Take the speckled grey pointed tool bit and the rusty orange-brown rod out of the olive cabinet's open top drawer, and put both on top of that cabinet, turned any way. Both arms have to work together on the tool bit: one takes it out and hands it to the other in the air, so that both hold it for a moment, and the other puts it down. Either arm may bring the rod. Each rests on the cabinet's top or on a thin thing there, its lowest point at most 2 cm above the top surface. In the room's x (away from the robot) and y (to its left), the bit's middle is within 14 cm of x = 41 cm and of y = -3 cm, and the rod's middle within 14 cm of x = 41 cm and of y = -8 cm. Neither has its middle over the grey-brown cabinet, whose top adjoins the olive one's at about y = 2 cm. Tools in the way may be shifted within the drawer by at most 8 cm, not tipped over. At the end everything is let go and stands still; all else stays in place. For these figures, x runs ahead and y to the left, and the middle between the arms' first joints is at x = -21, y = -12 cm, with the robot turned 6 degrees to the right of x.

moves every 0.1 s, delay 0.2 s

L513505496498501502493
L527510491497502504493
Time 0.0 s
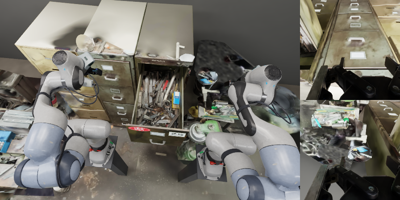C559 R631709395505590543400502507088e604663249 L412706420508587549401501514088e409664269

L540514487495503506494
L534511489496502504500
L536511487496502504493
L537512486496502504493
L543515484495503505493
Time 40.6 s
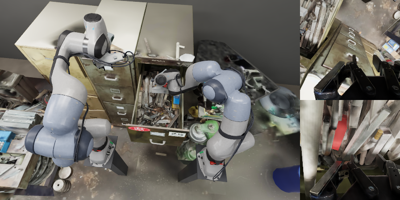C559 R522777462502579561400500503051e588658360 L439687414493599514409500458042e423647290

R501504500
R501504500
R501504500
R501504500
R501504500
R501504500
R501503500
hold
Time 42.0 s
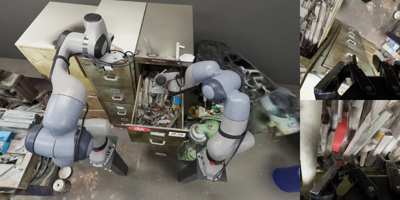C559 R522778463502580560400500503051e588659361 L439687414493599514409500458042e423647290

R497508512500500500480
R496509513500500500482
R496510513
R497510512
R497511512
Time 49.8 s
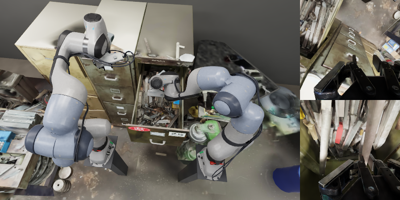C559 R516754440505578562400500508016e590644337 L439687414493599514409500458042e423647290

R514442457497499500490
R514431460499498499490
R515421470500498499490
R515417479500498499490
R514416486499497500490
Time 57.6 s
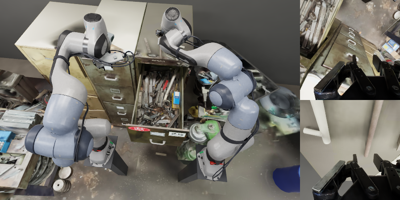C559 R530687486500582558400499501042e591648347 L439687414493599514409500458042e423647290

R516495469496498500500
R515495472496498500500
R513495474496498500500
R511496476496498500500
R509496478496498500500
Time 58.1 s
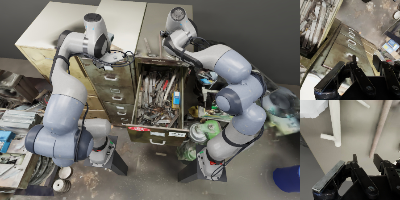C559 R535684479501582557400500502042e595643339 L439687414493599514409500458042e423647290

R508497479496498500500
R508497479496498500500
R509497479496498500500
R508498481496498500500
R507499483497498500500
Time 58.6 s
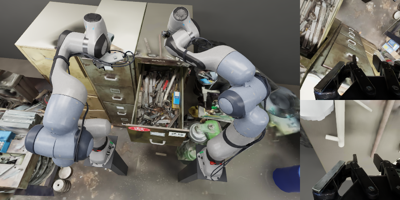C559 R538682476501582557400500502042e596642335 L439687414493599514409500458042e423647290

R505500484497498500500
R504501486496498500500
R503501487497498500500
R503501487497498500500
R503500488497498500500
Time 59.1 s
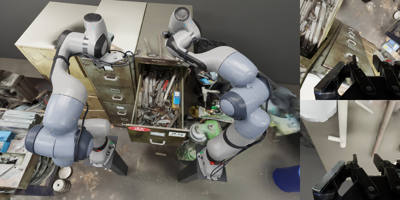C559 R539681474501582557400500502042e597641333 L439687414493599514409500458042e423647290

R503500488497498500500
R503500488497498500500
R503500488497498500500
R503500488497498500500
R503499489497498500500
R502499491
R501499494
R500501497
R500502499
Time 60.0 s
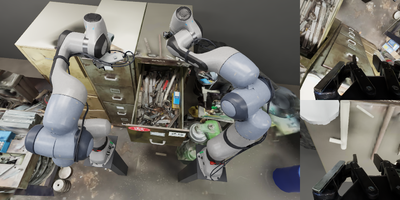C559 R539681472500584555400500500042e598641332 L439687414493599514409500458042e423647290

R499502499
hold
hold
hold
hold
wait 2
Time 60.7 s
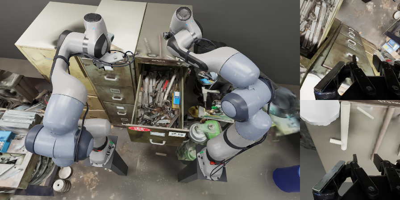C559 R539681471500584555400500500042e598640331 L439687414493599514409500458042e423647290

hold
hold
hold
hold
hold
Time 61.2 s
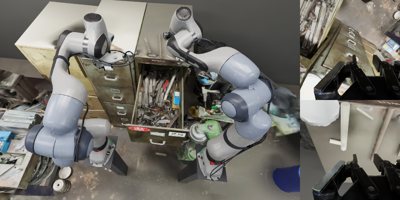C559 R539682471500584554400500500042e598640331 L439687414493599514409500458042e423647290

hold
hold
hold
hold
hold
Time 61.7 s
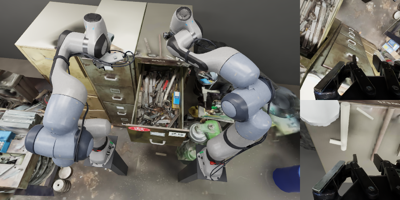C559 R539682471500584554400500500042e598640331 L439687414493599514409500458042e423647290

done
